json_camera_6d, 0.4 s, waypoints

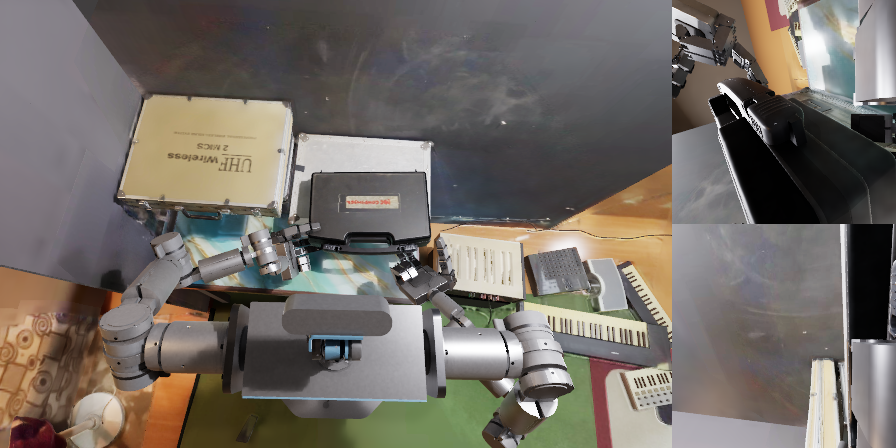R 272 70 1211, -24 -92 -30, 85 -6 -52, 162, tips -101 3 163, -216 -172 114, -196 -200 114, -51 -80 44, -35 -101 42. L -65 55 1313, 94 -33 0, 22 61 76, 74, tips -105 13 159, -142 125 140, -111 135 142, -47 84 41, -28 104 41. Camera 1482, 1 -34 -94
{"right": {"position": [0.272, 0.070, 1.211], "rotation": [-0.461, 0.380, -0.802, 0.853, -0.059, -0.519], "gripper": 0.162, "thumb": [-0.101, 0.003, 0.163], "index": [-0.216, -0.172, 0.114], "middle": [-0.196, -0.200, 0.114], "ring": [-0.051, -0.080, 0.044], "little": [-0.035, -0.101, 0.042]}, "left": {"position": [-0.065, 0.055, 1.313], "rotation": [0.250, 0.718, -0.649, 0.218, 0.611, 0.761], "gripper": 0.074, "thumb": [-0.105, 0.013, 0.159], "index": [-0.142, 0.125, 0.140], "middle": [-0.111, 0.135, 0.142], "ring": [-0.047, 0.084, 0.041], "little": [-0.028, 0.104, 0.041]}}

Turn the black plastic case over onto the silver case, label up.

{"right": {"position": [0.269, 0.086, 1.225], "rotation": [-0.457, 0.391, -0.799, 0.853, -0.062, -0.518], "gripper": 0.162, "thumb": [-0.101, 0.003, 0.163], "index": [-0.216, -0.172, 0.114], "middle": [-0.196, -0.200, 0.114], "ring": [-0.051, -0.080, 0.043], "little": [-0.035, -0.101, 0.041]}, "left": {"position": [-0.071, 0.053, 1.326], "rotation": [0.229, 0.758, -0.611, 0.206, 0.576, 0.791], "gripper": 0.060, "thumb": [-0.106, 0.013, 0.159], "index": [-0.143, 0.125, 0.139], "middle": [-0.111, 0.135, 0.141], "ring": [-0.047, 0.084, 0.041], "little": [-0.028, 0.104, 0.041]}}
